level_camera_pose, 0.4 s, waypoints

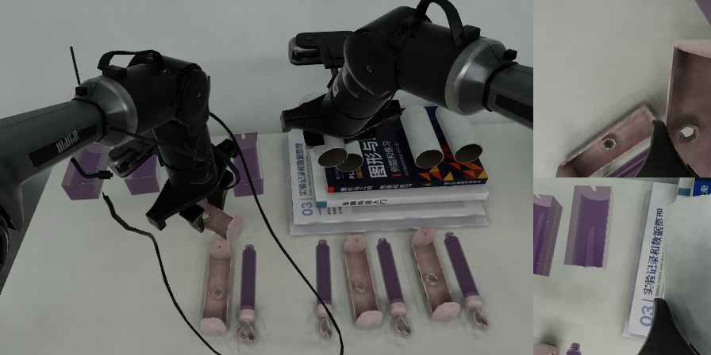R 62 413 449, -17 88 44, 97 9 20, 39. L -105 478 373, 2 100 7, 61 -7 79, 32. Camera 565, -3 74 67, 100 4 0
R516603362483588544597509520039 L474620343502600507561493579032

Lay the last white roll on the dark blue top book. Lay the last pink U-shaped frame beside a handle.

R534609373494590544600502509032 L487623337502600510589494545026
